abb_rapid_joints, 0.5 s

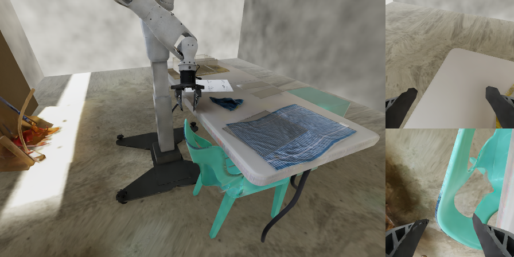R joints -10 43 -38 -119 -41 11 53, 2 -562 91, -12 -38 -92, 99 -10 -9, 56. L joints 92 -82 -161 -123 41 59 -79, 284 578 296, 75 35 -56, 43 -90 1, 82. Camera -218 -1270 471, 27 79 -55, 95 -32 0
T_ROB_R: MoveAbsJ [-10.4,42.7,-38.4,-119.3,-40.9,11.5,53.4], vmax, fine, tool0;
T_ROB_R: g_MoveTo 56.2;
T_ROB_L: MoveAbsJ [91.7,-81.9,-161.5,-123.3,40.6,59.1,-79.3], vmax, fine, tool0;
T_ROB_L: g_MoveTo 82.2;

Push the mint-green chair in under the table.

Stop;
